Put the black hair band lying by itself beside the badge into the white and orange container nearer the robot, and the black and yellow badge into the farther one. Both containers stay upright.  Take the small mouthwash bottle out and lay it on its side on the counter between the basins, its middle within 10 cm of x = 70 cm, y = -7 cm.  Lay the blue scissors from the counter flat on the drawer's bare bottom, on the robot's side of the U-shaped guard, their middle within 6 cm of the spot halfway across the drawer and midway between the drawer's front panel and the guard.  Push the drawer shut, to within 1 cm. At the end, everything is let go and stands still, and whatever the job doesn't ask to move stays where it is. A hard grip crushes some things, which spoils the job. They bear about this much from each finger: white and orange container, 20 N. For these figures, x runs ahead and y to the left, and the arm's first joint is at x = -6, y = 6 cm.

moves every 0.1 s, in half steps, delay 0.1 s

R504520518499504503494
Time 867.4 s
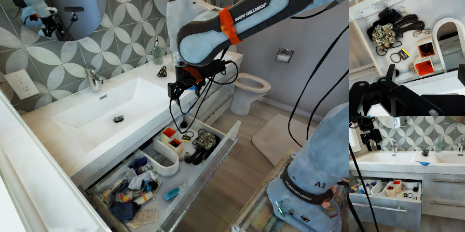C539 R513600389512599509414515452083e598496319

R509540536499508503494
R517576570497518508484
R524608597496524511488
R529630615497530513478
R530640622496532511487
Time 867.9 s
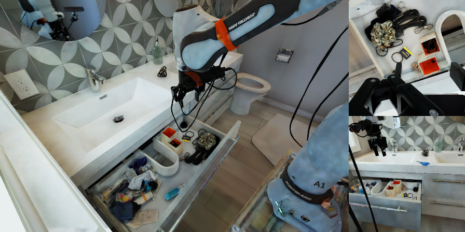C539 R516613400508599507409510460065e594497326

R528640623496532511476
R524638624496532511484
R519640623497532513478
R513640623497532513486
R502650611497534513480
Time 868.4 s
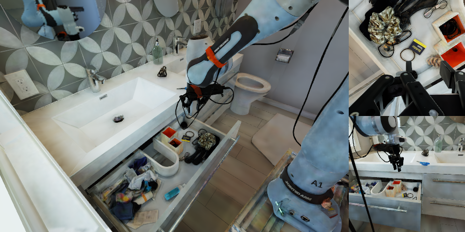C539 R524639421501600504402502478032e584503348

R493658602496534513487
R479668584494534514495
R471676572495534516500
R469664558496532513500
R467652546497530513500
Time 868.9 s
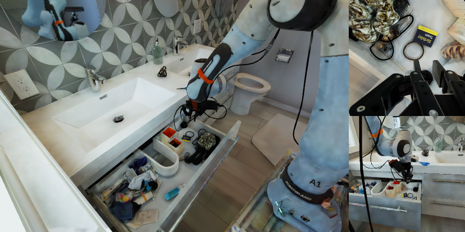C539 R524668434493600501400493498020e575518370

R469616536498524510500
R472584530499518507500
R479546524499512507500
R481518521500510504500
R486502516500508504500
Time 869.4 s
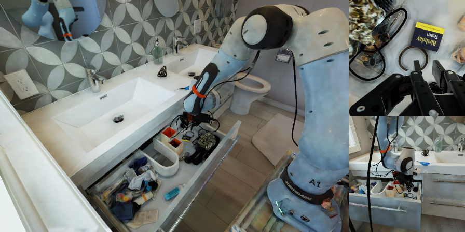C539 R521685437490600501401490506020e570531381

R488496513500506504500
R490496507
R492498506
R495500503
R496500502
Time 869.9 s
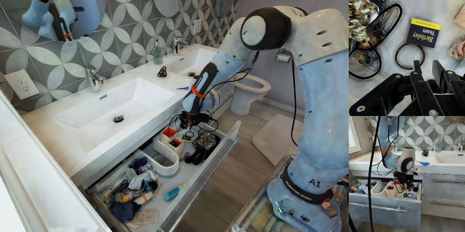C539 R520685439489599501401489508020e570531381

hold
hold
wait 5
R493520504
R484542508500498500500
R483558506
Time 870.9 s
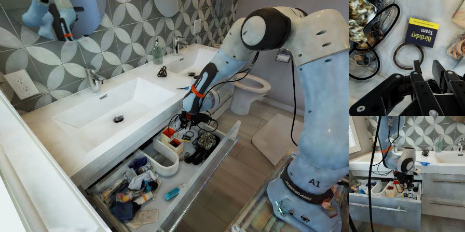C539 R519686439488599501401488509020e570533382

R485568505
R490560503
R495546503
R496528504
R496516504504494498500
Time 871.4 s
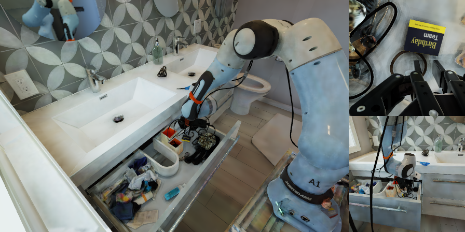C539 R518696439488599500401488510020e568540386

R496510504503494496500
R497510504503494496500
R499508503503494496500
R501506502503494496500
R503506501503494496500
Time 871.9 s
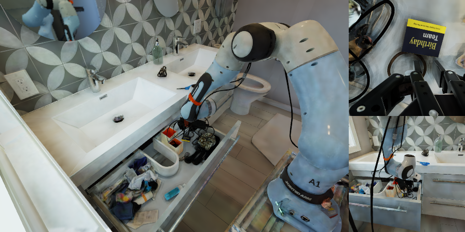C539 R517697439487599500401487510020e567542387

R503506501503494496500
R503506501503494496500
R503506501503494496500
R503506501
R504506500
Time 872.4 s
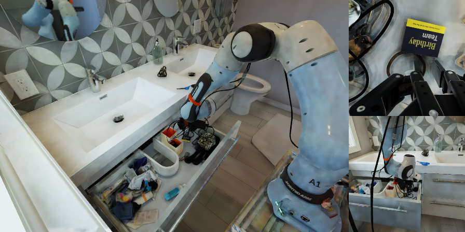C539 R517697439488599501401488509020e567542386

R504506500
R504506500
R504506500
R504506500
R504506500
R504504500
R504504500
R504504500500500500480
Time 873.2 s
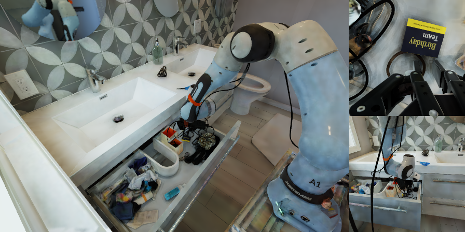C539 R517697439488599501401488508020e566542386

R504504500500500500480
R504502500500500500483
R502502499500500500492
R503490505500498500494
R504478509500496500494
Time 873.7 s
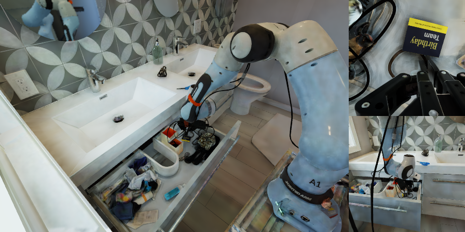C539 R517697439488599501401488508006e567542386

R504448507501486502494
R504418504500478504494
R503376483501470506494
R503344456499462507494
R494338411497454508494
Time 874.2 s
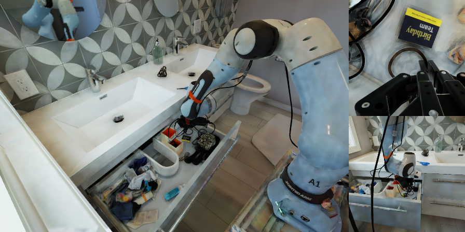C539 R515689441485599503401485494006e570537384

R485346376497448508494
R469384348497446508494
R459420333498446505494
R455450339500450504494
R453466353503456505494
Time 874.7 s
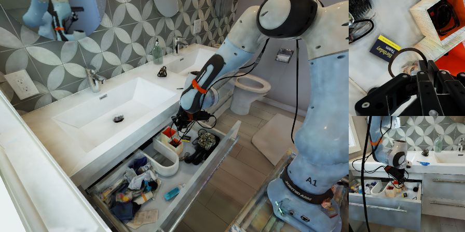C539 R503672418478597495410478463006e576523377

R464482388504464504494
R474492417504470504494
R488502454505482502494
R496512479503490501494
R504510494
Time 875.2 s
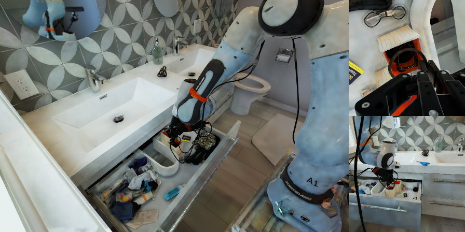C539 R496673402476597492418476448006e573522375

R507504501
R507496505
R504490507
R504488507
R504488507
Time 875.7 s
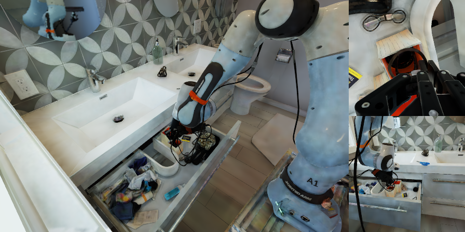C539 R496675401476597492418476448006e572524376

R503488505
R504490504
R505490502
R505490502
R506492499
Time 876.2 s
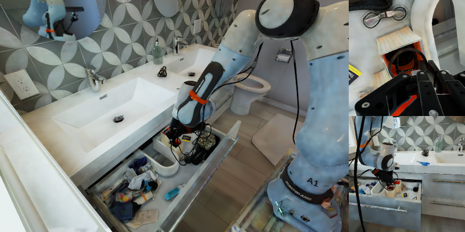C539 R496674402476597493419476447006e572523375

R505494497
R506498495
R508500494
R506502495
R504500496
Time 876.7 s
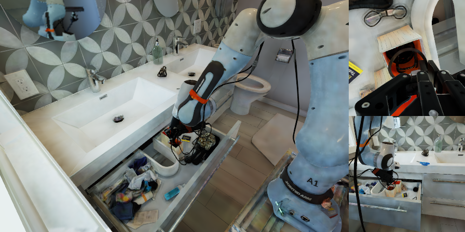C539 R496674402476597493419476447006e573523375

hold
hold
hold
hold
R496506500500498500494
R490510503500494500494
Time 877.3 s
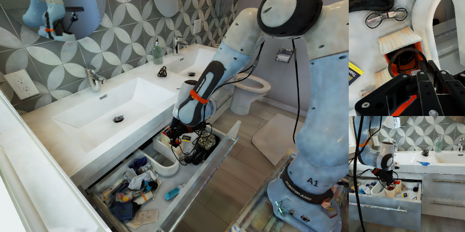C539 R497674402477597493419476447006e573522375

R490516503
R490522503
R489522505
R488520504
R487520504499500503525
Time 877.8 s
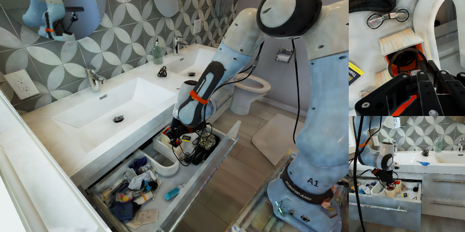C539 R497674402477597493420477445006e572523374

R487518504499500503524
R487518504499500503523
R487518504499500503515
R485516505499500503507
R487514506
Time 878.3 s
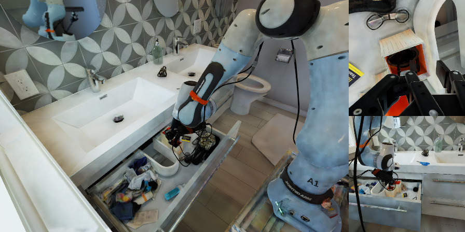C539 R497675402477597492420477445030e572523375

R489508505
R494504505
R497498504
hold
R502496499
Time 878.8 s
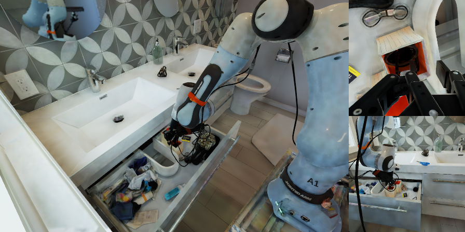C539 R495677402476597492420476445030e571525377

R502496499
R504496498
R504496498
R504496498
R504496498
R504496498
R504496498
R512478505504488503500
R519458515506478508500
R552462550510460515500
R586472582513448522500
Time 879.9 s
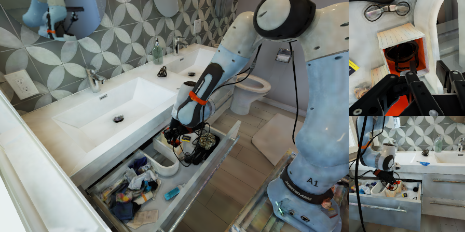C539 R495675404475597493425476439030e575525378

R613500609515440526500
R620524619514436529500
R590552600512438528500
R555570584508440530500
R513566563504454525500
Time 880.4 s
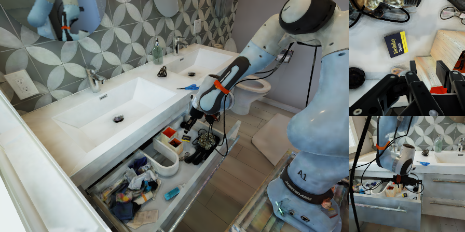C539 R521677425466594492461478411030e601531389

R488556548502466521500
R474534533499480516500
R470514521499488512500
R476500514497494508500
R483494511
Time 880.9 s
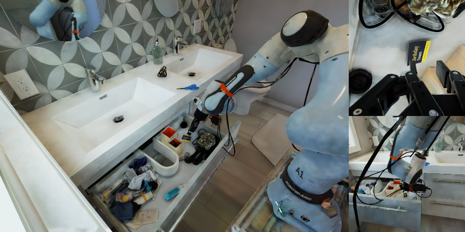C539 R521685430460591488476477406030e611543396

R490494512
R492496511
R494498510
R496500506
R496502502
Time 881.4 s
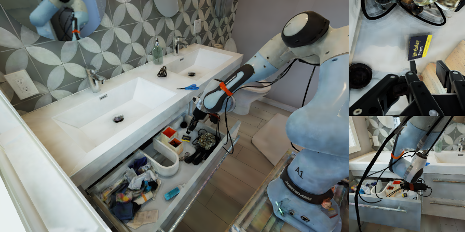C539 R519684431459590487477476406030e612544396

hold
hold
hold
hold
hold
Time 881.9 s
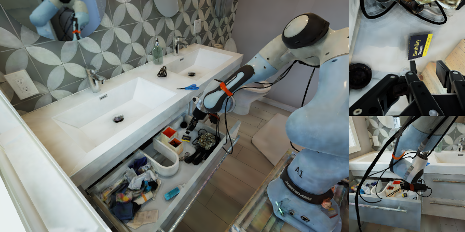C539 R519684431458590487478475406030e612546397

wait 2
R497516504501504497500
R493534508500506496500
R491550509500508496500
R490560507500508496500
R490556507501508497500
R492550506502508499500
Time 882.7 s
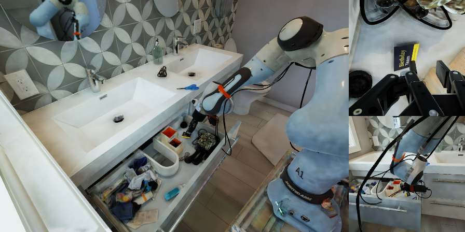C539 R519690431459590486477475406030e610549398

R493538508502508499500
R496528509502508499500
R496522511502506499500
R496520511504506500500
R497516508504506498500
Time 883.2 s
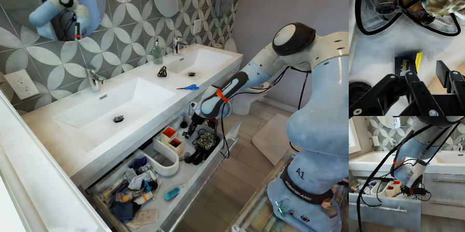C539 R518694431459590486476474406030e609552400

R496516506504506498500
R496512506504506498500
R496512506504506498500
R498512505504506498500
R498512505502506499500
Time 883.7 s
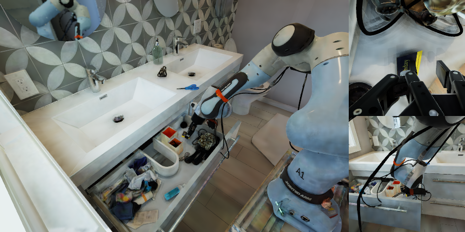C539 R518695432459590487476475406030e609553400

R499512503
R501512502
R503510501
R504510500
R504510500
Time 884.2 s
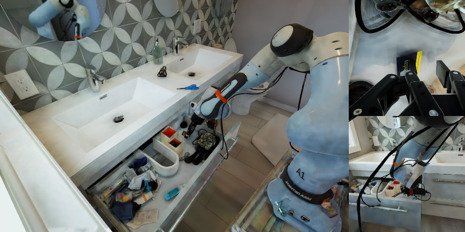C539 R517695432458590488474475407030e608552400

R504510500
R504510498
R504510500
R504510498
R504492500
R504472500
R509456518502512499500
R513440534500524500500
R513436540500528500500
R517440538500528500500
R515452521498520501500
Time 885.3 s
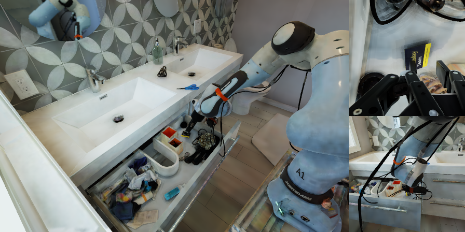C539 R518690439457590494463476410030e608550399

R513464504498512501500
R512472492498506501500
R512476487
R512476487
R512476487
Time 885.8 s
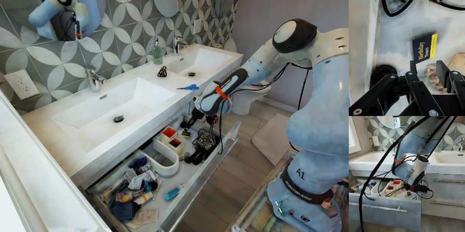C539 R518689441457590496459476412030e608548398

R511478490
R507480492
R502486495
R500494496
hold
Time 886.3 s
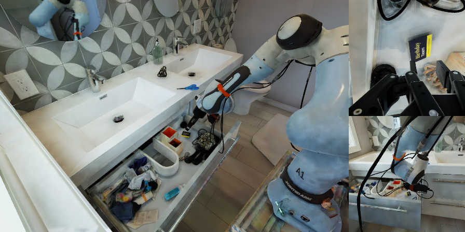C539 R520685439457590496458476413030e609545397

R497504499
R496504502
R497504504
R497504504
R497504504
R497504504
R497504504
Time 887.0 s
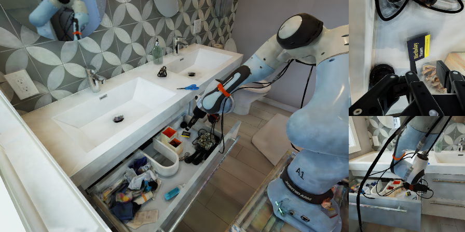C539 R520685439457590496458476412030e609545397

R497504504
R497504504
R490518512499506498500
R484534517499512498500
R484548517499512498500
R485560514501512497500
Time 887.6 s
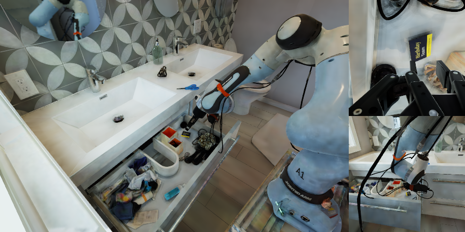C539 R519686440457590496457476413030e608546397

R489554510501510497500
R493546508501508497500
R495532507501508497500
R496524511502506499500
R496520511502506499500
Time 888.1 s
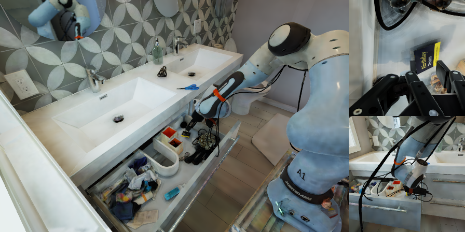C539 R518694440457590496455475414030e605551399

R498520510502506499500
R498520510502506499500
R498520510501506497500
R500518509501506497500
R501518511501506497500
R503518510501506497500
R503518510503506496500
R503516510503504496500
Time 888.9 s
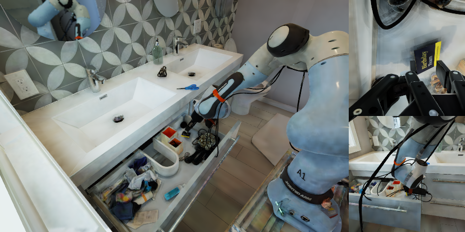C539 R517694440457590497454475415030e604552400

R504516509
R506512508
R509510509
R511510508
R511510508
